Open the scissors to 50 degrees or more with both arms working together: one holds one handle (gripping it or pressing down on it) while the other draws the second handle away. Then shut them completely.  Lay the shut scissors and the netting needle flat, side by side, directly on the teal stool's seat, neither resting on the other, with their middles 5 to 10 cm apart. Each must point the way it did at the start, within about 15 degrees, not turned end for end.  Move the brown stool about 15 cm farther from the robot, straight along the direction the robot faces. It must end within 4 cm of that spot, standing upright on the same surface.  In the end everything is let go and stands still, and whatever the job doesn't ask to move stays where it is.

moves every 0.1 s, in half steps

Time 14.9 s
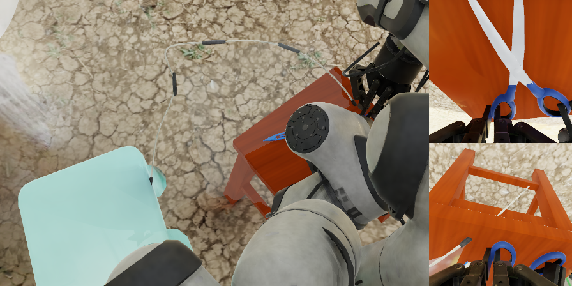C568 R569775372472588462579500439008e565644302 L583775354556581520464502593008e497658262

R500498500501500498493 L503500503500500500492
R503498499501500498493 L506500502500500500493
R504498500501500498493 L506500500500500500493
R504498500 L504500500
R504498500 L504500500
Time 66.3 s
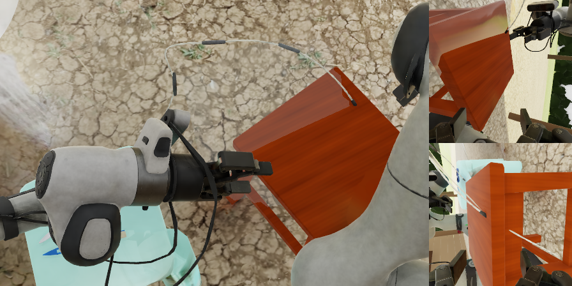C568 R586774381429544445535590526072e582673345 L522756338590542513540409512072e372713264

L487536501498508516500e519420512
L485538501498510516500e521414512
L483540500497510518500e524410511
L483542500498510516500e527408513
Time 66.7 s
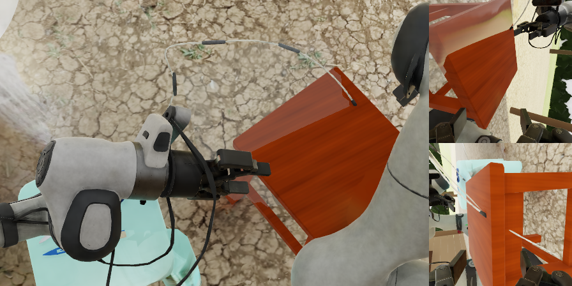C568 R586774381429544445535590526072e582673345 L521759339590543508542410512072e373707265

L481542499498510516500e529406513
L482542497498510516500e534406513
L482540495496508516500e536406514
L484538496497508514500e538406512
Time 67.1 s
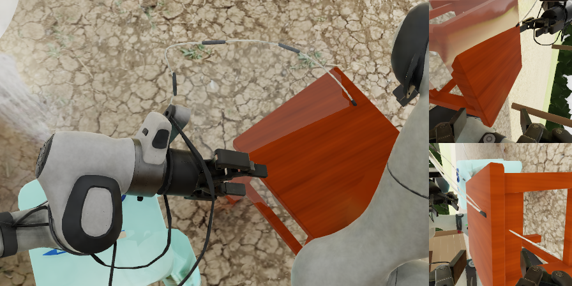C568 R586774381429544445535590526072e582673345 L520762339590543504542410514072e376699267

L485538494499508515500e542406514
L485536494499508513500e544406513
L487534495499508513500e549406512
L487532495500506511500e551408513
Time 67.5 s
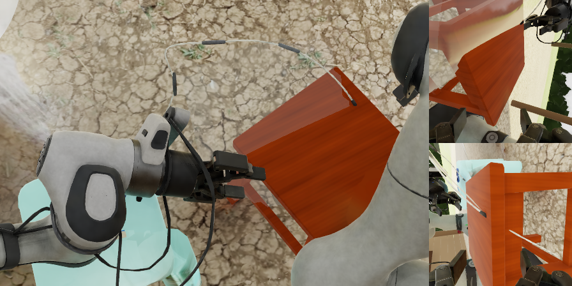C568 R586774381429544445535590526072e582673345 L520765338591542501541410514072e379691269

L487532495502506511500e553410512
L489530494502504511500e556410511
L489526494503504510500e557412509
L492524493503502510500e559414508
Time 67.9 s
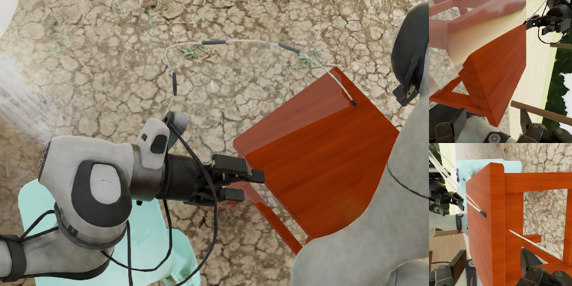C568 R586774381429544445535590526072e582673345 L520767338591541502540410515072e384683270

L493522495505502508500e562416506
L495520496505500508500e564418505
L497518497505500508500e564420505
L498514499505498508500e567422504
